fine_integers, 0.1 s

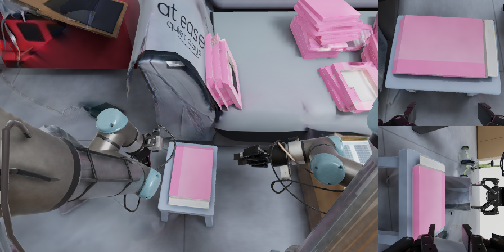R 445 -141 -34, 7 88 -47, 5 47 88, 42. L 443 173 -70, -1 -26 -97, -100 4 0, 88. Camera 108 29 758, 52 2 -86, 1 -100 -1
44505,-14063,-3399,1209,26604,16030,4214,44327,17315,-6975,20362,-21224,2695,8760

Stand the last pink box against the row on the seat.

43548,-11770,-14349,1116,24272,19065,4178,44312,17317,-6968,20358,-21244,2709,8760
